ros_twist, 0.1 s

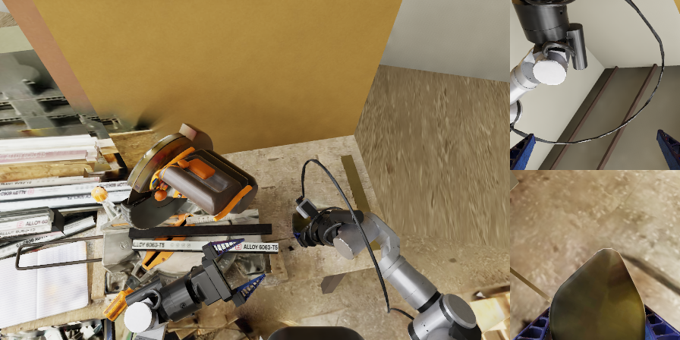R 524 -86 34, 43 45 -78, 71 -70 -1, 67. L 349 70 274, 45 -87 18, 66 47 59, 103. Camera 67 56 1196, 50 0 -87, -1 -100 -1

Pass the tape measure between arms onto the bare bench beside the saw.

right_twist: {linear: {x: -0.004, y: 0.004, z: -0.025}, angular: {x: 0.00, y: 0.00, z: 0.00}}
right_gripper: {position: 0.051}
left_twist: {linear: {x: 0.000, y: 0.000, z: 0.000}, angular: {x: 0.00, y: 0.00, z: 0.00}}
left_gripper: {position: 0.103}
